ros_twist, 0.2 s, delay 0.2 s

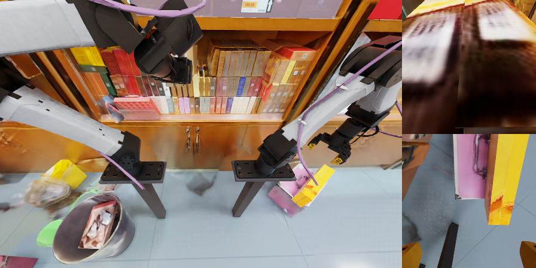R 110 -570 449, 0 2 -100, -81 -58 -1, 79. L 182 68 784, 89 -12 -43, -15 -99 -3, 49. Camera -252 5 928, 73 -3 -69, -2 -100 1

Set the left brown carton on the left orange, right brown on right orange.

right_twist: {linear: {x: 0.046, y: 0.100, z: 0.102}, angular: {x: 0.02, y: -0.03, z: 0.07}}
right_gripper: {position: 0.080}
left_twist: {linear: {x: -0.074, y: -0.003, z: 0.000}, angular: {x: -0.03, y: 0.07, z: -0.31}}
left_gripper: {position: 0.009}
